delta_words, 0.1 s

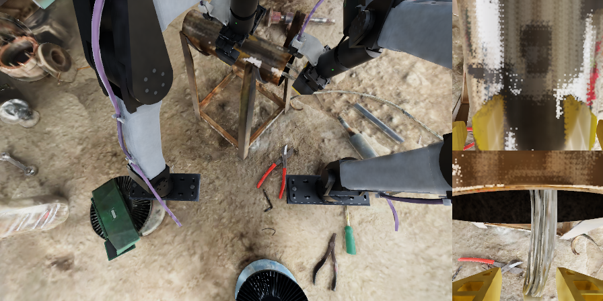R 165 445 334, -41 87 27, 56 1 83, 37. L -4 404 438, -10 95 30, 55 -20 81, 93. Camera 851, -9 95 29, 100 9 0

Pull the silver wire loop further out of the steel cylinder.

R right 0 tipaway 0 close 37 L up 1 near 1 tipaway 0 close 10
